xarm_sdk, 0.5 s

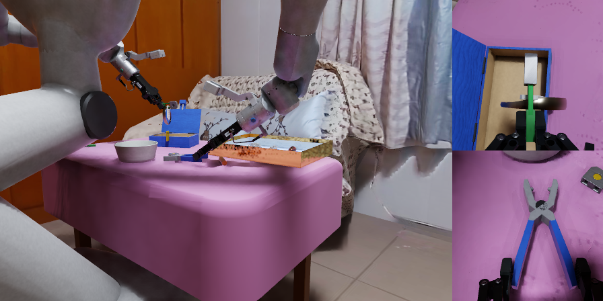R 220 -214 32, -4 81 -59, 100 7 2, 55. L 431 46 151, 25 -61 -75, -97 -18 -18, 7. Camera -518 -566 180, 92 35 -17, 36 -93 -1
right.set_servo_cartesian([220.2, -214.4, 31.5, 178.4, -54.1, 95.1])
right.set_gripper_position(668)
left.set_servo_cartesian([431.5, 46.1, 150.7, -166.8, -39.6, -87.8])
left.set_gripper_position(81)

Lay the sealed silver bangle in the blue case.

right.set_servo_cartesian([219.0, -214.1, 21.9, 179.5, -54.2, 94.2])
right.set_gripper_position(850)
left.set_servo_cartesian([469.9, 89.7, 122.8, -167.9, -38.6, -91.1])
left.set_gripper_position(0)
